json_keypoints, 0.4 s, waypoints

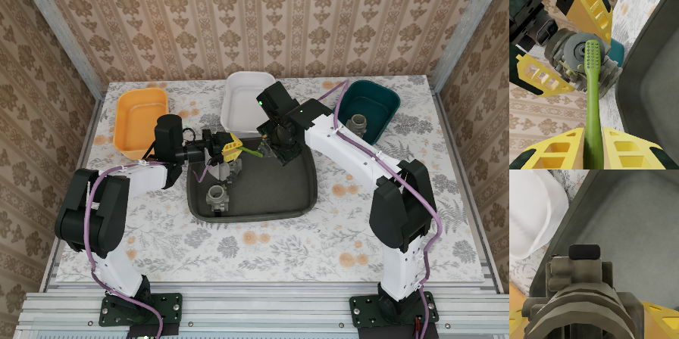R 377 -31 168, 38 22 -90, -70 -57 -43, 59. L 376 66 165, 26 -95 -19, -39 8 -92, 12. Camera -154 -19 956, 50 4 -86, 1 -100 -5
{"right": {"points": [331.6, -56.7, 276.3, 404.9, -8.5, 185.5, 349.5, -53.2, 151.3]}, "left": {"points": [345.4, 179.2, 188.6, 369.7, 66.8, 150.7, 382.3, 64.2, 179.9]}}

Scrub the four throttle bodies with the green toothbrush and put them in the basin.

{"right": {"points": [331.7, -56.6, 276.4, 390.4, -20.2, 176.5, 363.9, -41.6, 160.3]}, "left": {"points": [340.0, 162.3, 194.1, 363.3, 47.8, 164.8, 369.9, 46.1, 183.7]}}
